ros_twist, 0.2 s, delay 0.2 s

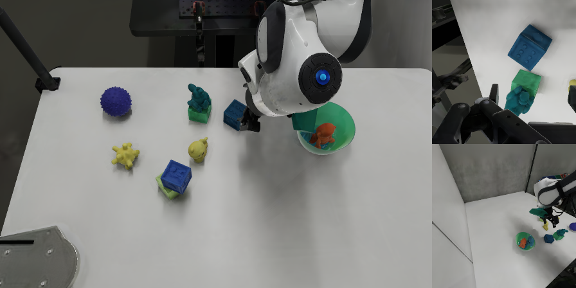R 502 6 161, -46 -22 -86, 88 -20 -42, 80. Camera 956 -73 836, -46 1 -89, 2 100 0

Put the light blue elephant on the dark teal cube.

twist: {linear: {x: 0.014, y: 0.156, z: 0.007}, angular: {x: 0.35, y: -0.02, z: 0.99}}
gripper: {position: 0.079}
